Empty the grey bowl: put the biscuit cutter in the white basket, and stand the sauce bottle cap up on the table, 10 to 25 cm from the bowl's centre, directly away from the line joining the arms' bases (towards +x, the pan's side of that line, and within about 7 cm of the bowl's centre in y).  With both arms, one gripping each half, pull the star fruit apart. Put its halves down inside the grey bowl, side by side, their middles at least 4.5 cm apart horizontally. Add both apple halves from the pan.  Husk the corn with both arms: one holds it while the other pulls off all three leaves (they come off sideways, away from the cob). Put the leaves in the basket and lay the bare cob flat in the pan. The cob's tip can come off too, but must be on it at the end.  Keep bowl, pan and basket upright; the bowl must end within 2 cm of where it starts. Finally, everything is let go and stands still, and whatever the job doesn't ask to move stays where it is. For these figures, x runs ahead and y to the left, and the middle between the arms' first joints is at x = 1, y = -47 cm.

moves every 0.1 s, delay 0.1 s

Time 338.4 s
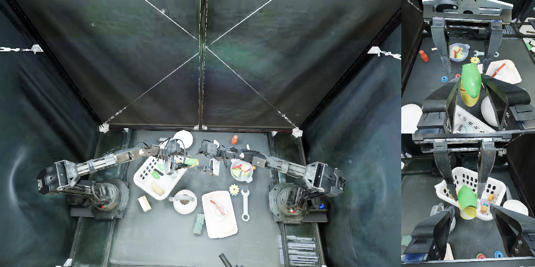C563 R494743340413548505506500600060 L493742338589546498501495400032

R500503498
R500502499
hold
hold
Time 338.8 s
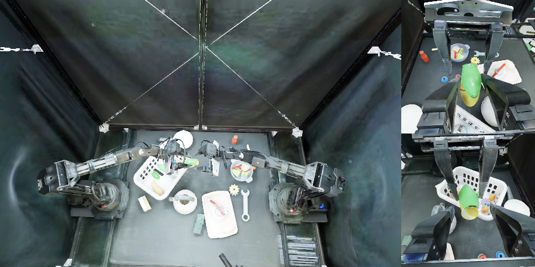C563 R494743339413549505506501600060 L493741338589546498501495400032

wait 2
R500503498500501500488
R499505496500501500488
R499503495501500500492
R500502497
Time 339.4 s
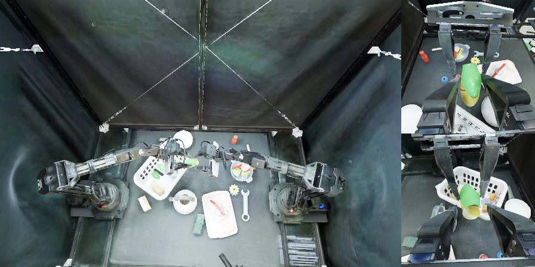C563 R494744338413549505507501600049 L493741338589546498501495400032

hold
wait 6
R500498501
R499498501
R499497501500500500460
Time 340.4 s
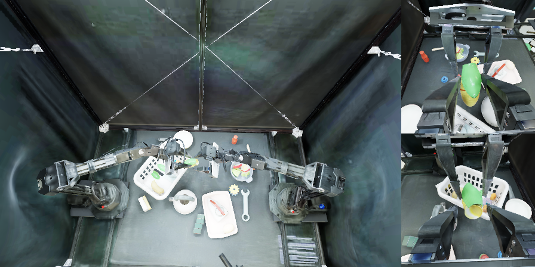C563 R494745338413549505506501600049 L493741338589546498501495400032

R499497501500500501460
R499496501499500501464
R499497501499501501471
R499497501499501501471
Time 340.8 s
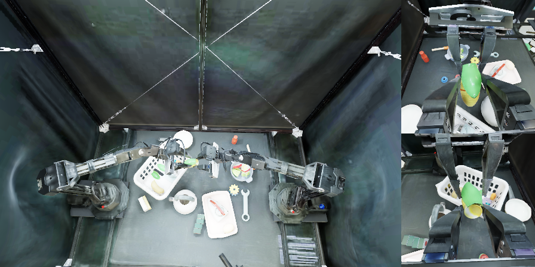C563 R494745338413549505506500600029 L493741338589546498500495400032

R499497501500500501471
R499497501
R499497501
R499497501
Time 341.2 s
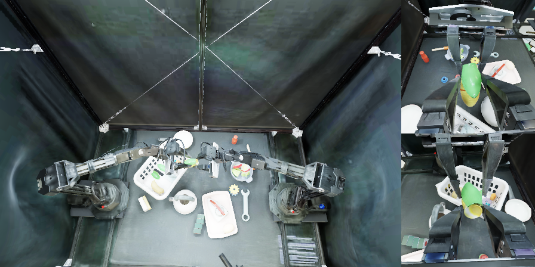C563 R494745338413549505506500600029 L493741338589546498500495400032

R499497501
R499497501
R499497501
R499498501
R499498501
R499497500 L500496501
R499498500 L499489501
R499498501 L498485502
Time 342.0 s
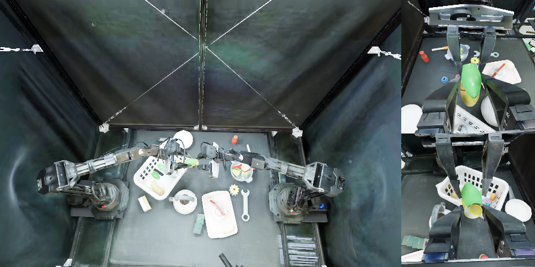C563 R494745338413549505506501600029 L493741338588547498500495400032

R499498501 L498480503
L496474504
L493470504
R501504500 L490464504501499497490
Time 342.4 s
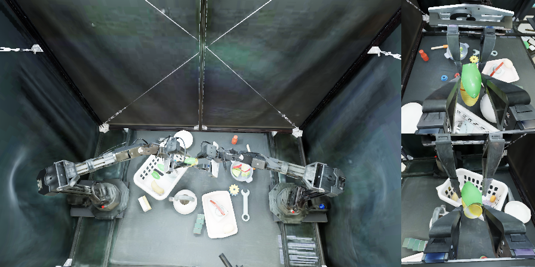C563 R493743338412547506507501600029 L492739338587549497499494400032

R501507500 L486460505501498496490
R501505500 L487469503501499497504
R501504500 L489479503
R501504500 L493488503
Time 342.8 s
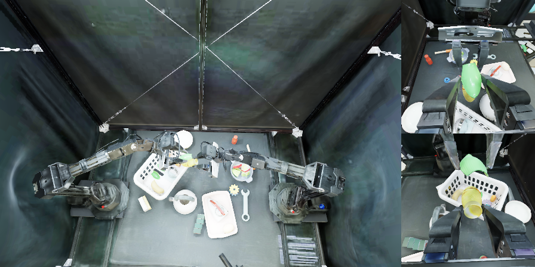C563 R493743338412548505506501600029 L489729339588547498500495400032

R501503500 L495494502
R501503501 L498497502
R501503500 L498497503
R501503500 L498497503
R501503500 L498497502
R500502501 L498497502
R500502501 L498497502
R500502501 L498497502
L499497502
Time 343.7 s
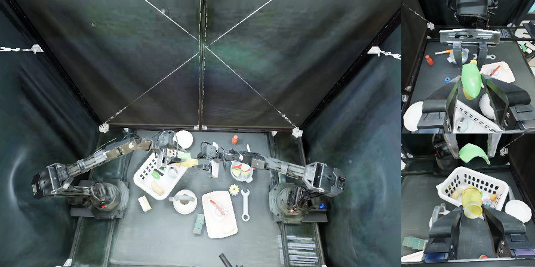C563 R493744338413548505506501600029 L487726339589546498499496400032

L499497502
L498498502
L499498502
L499498502
L499498502
L498497502
L499498502
L499498502
L498497502
L499498502
L499498502
L499498502
L499498502
L499498502
L499498502
L499498501
L499498501
L489509504503503505506
L480520506506506511500
R494504512499502500490 L472528507508509515500
R488509525499504499490 L469531506508510517500
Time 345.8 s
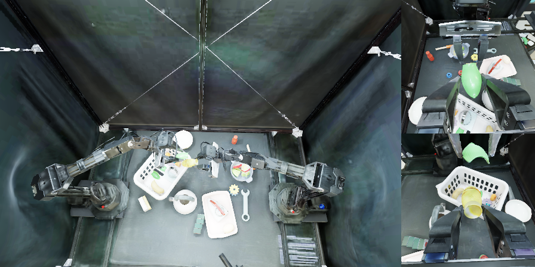C563 R493745338413549505506501600029 L483730340585553496495500400032

R489505526500504500490 L477524503505507513500
R489506529501505500490 L477523502503506512500
R487507532501505500490 L475524502503508512500
R486508535501505500490 L473524503503508513500
